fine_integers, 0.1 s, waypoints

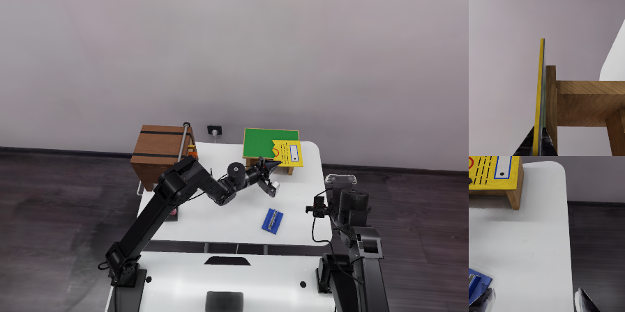R 201 -307 229, 74 -1 -67, -1 -100 0, 56. L 393 -172 128, 50 -86 -1, -1 1 -100, 4. Camera -185 -49 1007, 57 4 -82, 3 -100 -2
20057,-30656,22905,28699,-83,12699,5628,39294,-17174,12796,-5276,19377,-19143,385

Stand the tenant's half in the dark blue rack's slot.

20046,-30656,22894,28714,-83,12658,5554,37371,-16337,16820,-4398,20516,-17689,0
